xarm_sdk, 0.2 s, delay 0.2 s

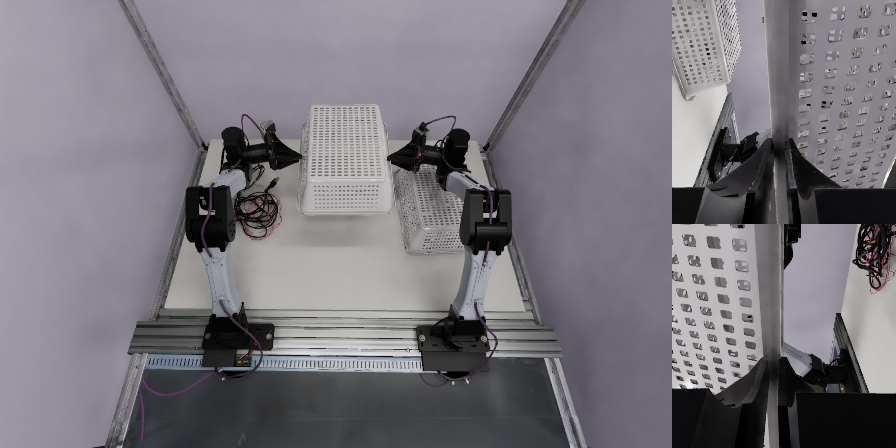R 481 -134 238, 21 98 0, 1 0 -100, 8. L 488 150 236, 24 -97 0, 0 0 100, 8. Camera -174 28 972, 50 0 -87, 1 -100 0
right.set_servo_cartesian([481.5, -134.3, 238.4, -90.1, -0.5, -12.0])
right.set_gripper_position(76)
left.set_servo_cartesian([487.9, 149.8, 235.8, 90.1, -0.2, 13.7])
left.set_gripper_position(76)

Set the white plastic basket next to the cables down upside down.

right.set_servo_cartesian([476.5, -127.4, 229.6, -90.5, 1.1, -11.1])
right.set_gripper_position(0)
left.set_servo_cartesian([490.1, 145.9, 230.2, 90.4, 0.9, 14.6])
left.set_gripper_position(0)
